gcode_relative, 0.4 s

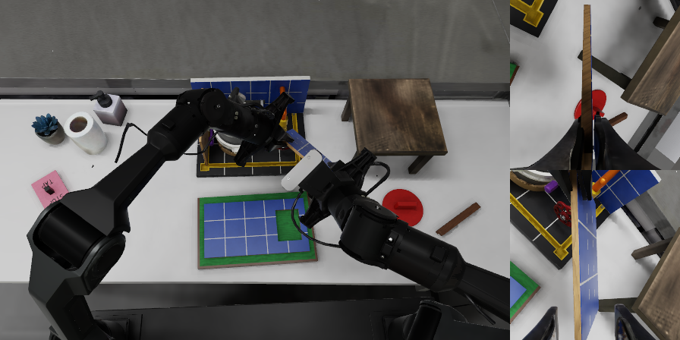R 263 -129 255, 69 5 -72, 56 -67 49, 31. L 358 -61 220, 15 -65 -75, 51 -60 62, 6. Camera 3 5 849, 42 -1 -91, -2 -100 0

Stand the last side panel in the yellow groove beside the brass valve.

T1 G91 G1 X-9.4 Y6.3 Z-3.3 A-0.5 B-2.3 C2.9 S32.0
T2 G91 G1 X1.0 Y1.2 Z-4.0 A-0.1 B0.6 C0.1 S0.0
